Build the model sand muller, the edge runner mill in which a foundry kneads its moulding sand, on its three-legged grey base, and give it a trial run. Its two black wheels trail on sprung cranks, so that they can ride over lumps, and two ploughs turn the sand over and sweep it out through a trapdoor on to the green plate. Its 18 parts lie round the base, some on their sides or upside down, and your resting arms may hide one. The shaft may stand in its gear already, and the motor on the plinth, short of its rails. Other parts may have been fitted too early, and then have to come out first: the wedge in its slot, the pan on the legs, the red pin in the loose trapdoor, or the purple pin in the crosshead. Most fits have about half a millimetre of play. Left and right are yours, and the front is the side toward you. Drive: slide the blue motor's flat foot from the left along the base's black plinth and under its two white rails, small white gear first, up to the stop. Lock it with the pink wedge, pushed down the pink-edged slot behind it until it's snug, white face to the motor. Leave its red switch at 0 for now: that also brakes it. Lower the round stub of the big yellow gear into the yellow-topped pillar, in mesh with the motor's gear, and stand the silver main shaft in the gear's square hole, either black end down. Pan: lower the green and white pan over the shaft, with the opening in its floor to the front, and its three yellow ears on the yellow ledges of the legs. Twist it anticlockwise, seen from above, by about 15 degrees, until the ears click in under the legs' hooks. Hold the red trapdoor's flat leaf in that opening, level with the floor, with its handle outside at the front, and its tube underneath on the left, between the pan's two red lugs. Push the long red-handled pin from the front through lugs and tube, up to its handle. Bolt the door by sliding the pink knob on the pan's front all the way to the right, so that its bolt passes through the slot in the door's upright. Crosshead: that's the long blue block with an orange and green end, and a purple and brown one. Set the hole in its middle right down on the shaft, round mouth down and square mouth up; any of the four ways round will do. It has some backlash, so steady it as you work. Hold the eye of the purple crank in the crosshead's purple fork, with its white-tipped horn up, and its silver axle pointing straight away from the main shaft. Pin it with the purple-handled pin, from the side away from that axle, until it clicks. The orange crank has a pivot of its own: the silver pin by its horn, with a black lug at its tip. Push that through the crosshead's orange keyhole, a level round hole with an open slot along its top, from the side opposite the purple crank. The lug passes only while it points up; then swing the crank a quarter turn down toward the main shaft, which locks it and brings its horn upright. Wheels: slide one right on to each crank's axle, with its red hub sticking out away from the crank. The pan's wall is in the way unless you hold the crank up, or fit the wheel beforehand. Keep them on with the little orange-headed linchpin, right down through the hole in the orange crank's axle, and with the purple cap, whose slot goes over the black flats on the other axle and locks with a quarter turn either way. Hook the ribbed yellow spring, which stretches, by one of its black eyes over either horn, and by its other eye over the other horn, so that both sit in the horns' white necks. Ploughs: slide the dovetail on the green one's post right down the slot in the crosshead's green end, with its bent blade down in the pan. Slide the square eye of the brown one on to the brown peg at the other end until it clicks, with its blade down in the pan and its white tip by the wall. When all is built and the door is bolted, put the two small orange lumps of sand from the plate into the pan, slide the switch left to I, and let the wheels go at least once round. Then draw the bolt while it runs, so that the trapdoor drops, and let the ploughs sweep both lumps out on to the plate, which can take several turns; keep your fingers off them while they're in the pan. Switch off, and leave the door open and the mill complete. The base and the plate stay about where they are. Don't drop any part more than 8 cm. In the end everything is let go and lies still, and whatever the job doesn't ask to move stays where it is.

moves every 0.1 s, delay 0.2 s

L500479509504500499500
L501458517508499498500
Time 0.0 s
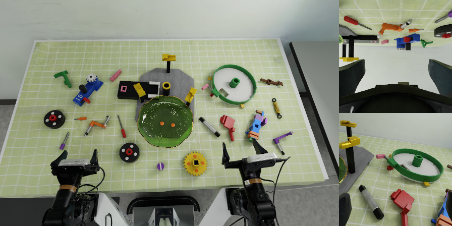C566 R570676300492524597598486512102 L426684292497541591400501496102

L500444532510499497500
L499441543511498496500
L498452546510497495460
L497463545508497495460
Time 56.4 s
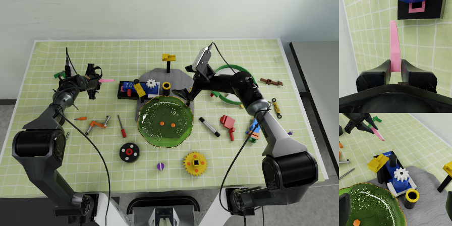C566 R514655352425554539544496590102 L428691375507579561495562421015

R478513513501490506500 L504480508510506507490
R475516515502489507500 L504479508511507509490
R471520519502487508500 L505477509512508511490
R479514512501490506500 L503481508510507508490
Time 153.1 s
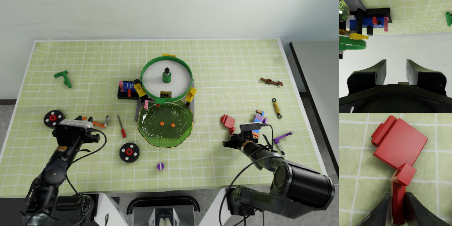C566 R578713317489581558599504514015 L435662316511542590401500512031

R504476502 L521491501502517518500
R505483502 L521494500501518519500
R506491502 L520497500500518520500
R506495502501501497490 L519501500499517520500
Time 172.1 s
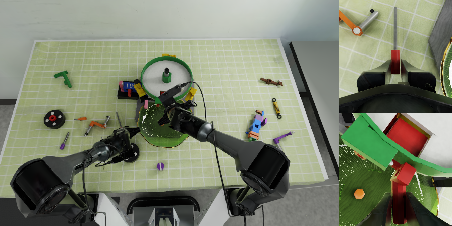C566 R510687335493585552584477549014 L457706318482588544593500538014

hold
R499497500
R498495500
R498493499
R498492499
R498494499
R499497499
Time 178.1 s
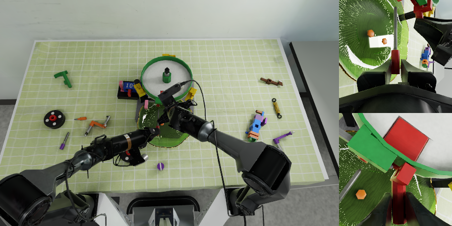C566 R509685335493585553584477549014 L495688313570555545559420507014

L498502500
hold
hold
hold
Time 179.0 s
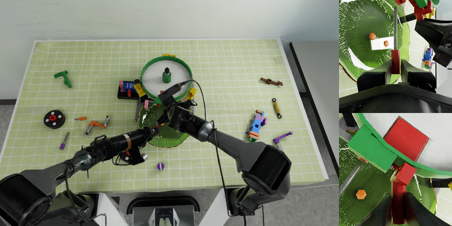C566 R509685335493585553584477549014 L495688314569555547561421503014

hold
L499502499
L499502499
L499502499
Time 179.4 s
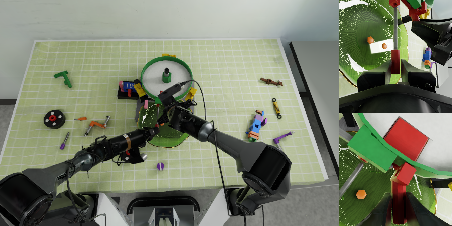C566 R509685335493585553584477549014 L495688315570553549561421497014

hold
hold
hold
hold
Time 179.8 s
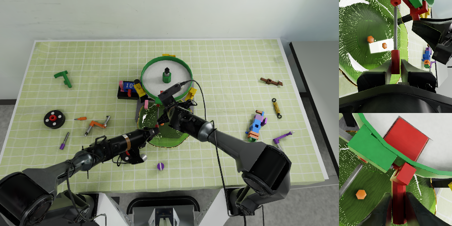C566 R509685335493585553584477549014 L495688314570552549561421498014

hold
L500500501
L499500502
L499500502
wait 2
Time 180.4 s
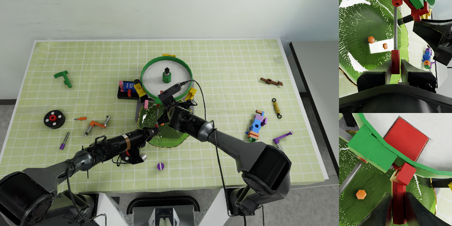C566 R509685335493585553584477549014 L494688315570552549561420498014

hold
hold
hold
hold
hold
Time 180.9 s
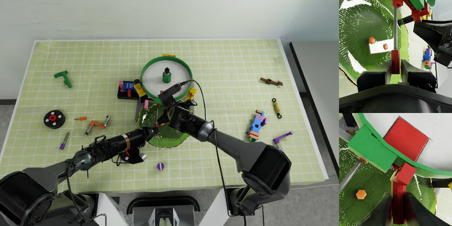C566 R509685335493585553584477549014 L494689315570552549561421498014

L501499500
L502499500
L502499500
hold
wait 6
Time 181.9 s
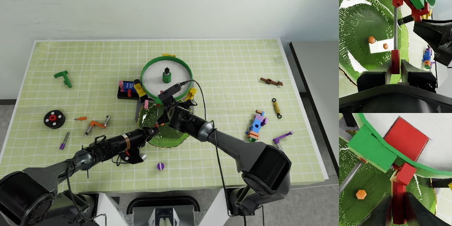C566 R509685335493585553584477549014 L494689315570552549561420498014

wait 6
L499500502
L499500503
L499500505
L499501506
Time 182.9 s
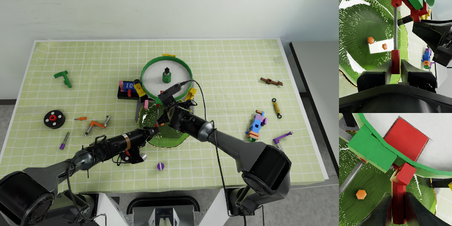C566 R509685335493585553584477549014 L494688315570552549560420498014

L498501507
L500500500
L500500500500500500490
hold
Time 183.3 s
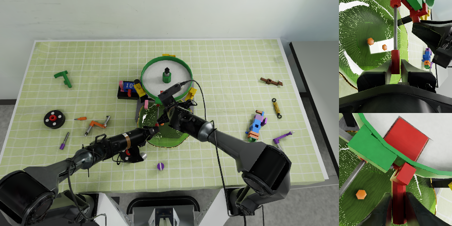C566 R509685335493585553584477549014 L495688316570552549561421497014

hold
L498500502
L496500503500498500490
L497499504
L498500505
L498500507
L498500508
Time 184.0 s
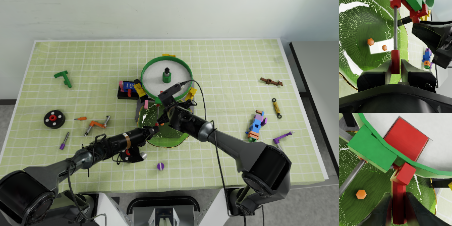C566 R509685335493585553584477549014 L494688316570552549561421497014

L498500508
L499500508
L499500507
L499500507
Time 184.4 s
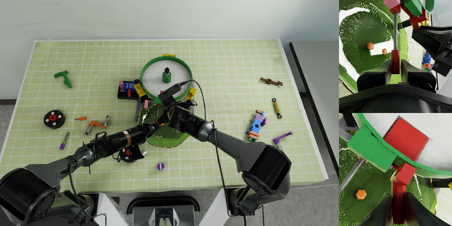C566 R509685335493585553584477549014 L494688319570552550561421497014

L499500508
L499500507
L499500507
L499500507
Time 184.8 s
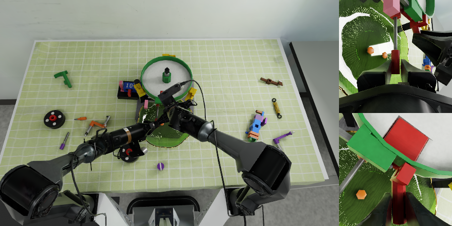C566 R509685335492585553584477549014 L494688321569552550561421497014

L499500507
L499500508
L499500509
L499500507
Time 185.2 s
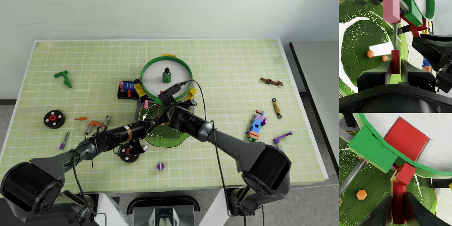C566 R509685335492585553584477549014 L495688323569552550561421497014

L498501504
L498501501
hold
L498501500
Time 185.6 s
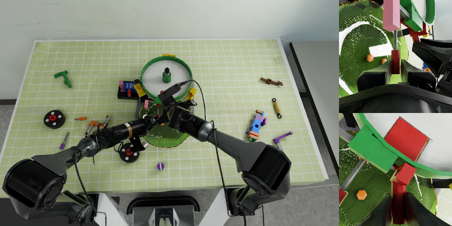C566 R509685335492585553584477549014 L495688326569552550561421497014

L498501500
hold
hold
hold
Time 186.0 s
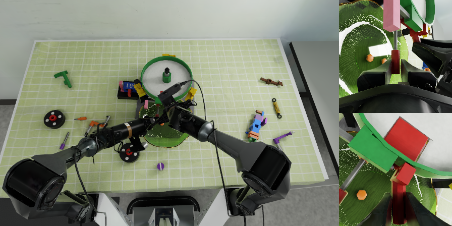C566 R509685335492585553584477549014 L495688326570552549561421497014

hold
R501500499500499500509
hold
hold
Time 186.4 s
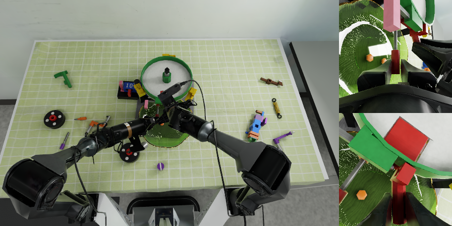C566 R509685335492585553584477549014 L495688326570552549561421497014

hold
hold
hold
hold
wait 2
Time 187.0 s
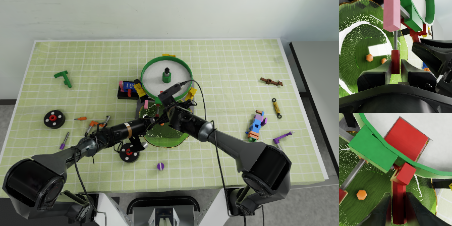C566 R509685335492585553584477549015 L495688326570552549561420497014

L499500503500499500508
L499500506
L499500507
L499499510
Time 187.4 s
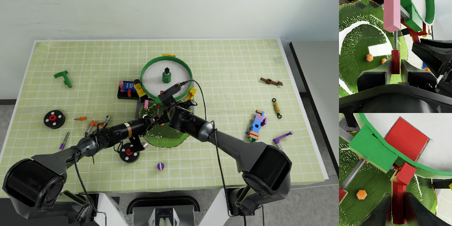C566 R509685335492585553584477549015 L495688326570552549561421497014

L499499511
L499499510
L499499510
L499499512500498500500
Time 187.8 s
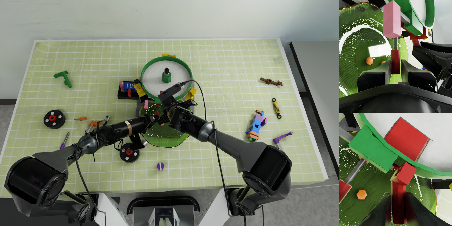C566 R509685335492585553584477550015 L495688327570552549561421497014

L499499513
L499499514
L498499514
L498499513
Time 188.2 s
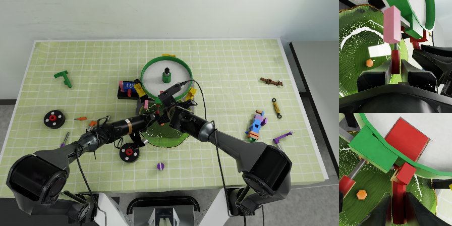C566 R509685335491585553584477550015 L495688329570552549561420497014

L498498514
L498498515
L498498514
L497498514
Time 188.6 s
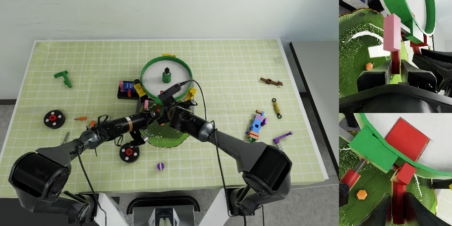C566 R509685335491585553584477550015 L495688332570552549561420498014

L497498515501497500500
L497498514501497500500
L497498512
L497499509
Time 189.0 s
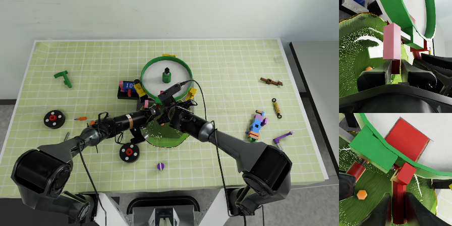C566 R509685335491584553584477550015 L495688334570552549560420498014

L497499508
L497499507
L497499507
L497499505
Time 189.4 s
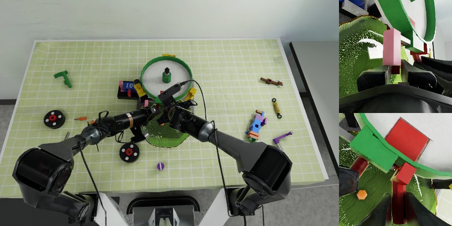C566 R509685335491584553584477550015 L495688335570552549560420498014

L497498505
L498498504
L498498504
L498498504
L498499503
R500500500500501500490 L498498503501499500516
L498499503501499500516
R500500501500500500486 L502499500500501500508
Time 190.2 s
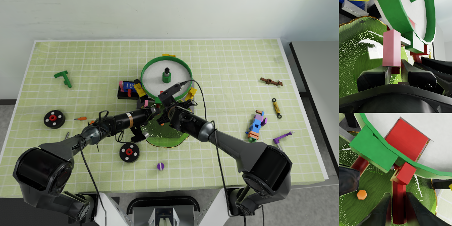C566 R509685335491584553584477550015 L495688336569552550560420498017

R499500501500500500486 L509500492500505500500
R499500501500500500486 L509500491500505500500
L507500491501504500500
L507500493500503500500
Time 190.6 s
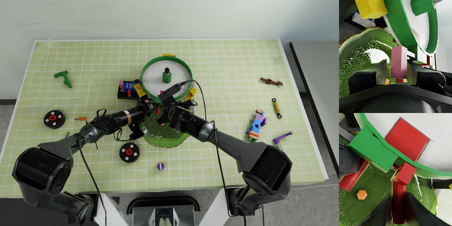C566 R509685335491584553584478550014 L492688339566552553561421502029

L505500494
L503500496
L501500497
L501500498
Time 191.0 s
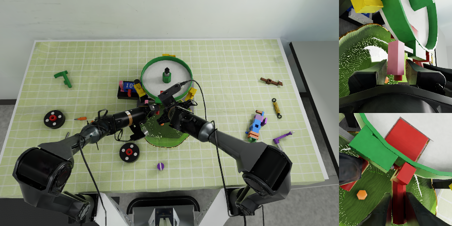C566 R509685335491584553584478550014 L493688338567552552562421500029

hold
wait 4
L492494493
L484489486500501500500
L474484481499501499500
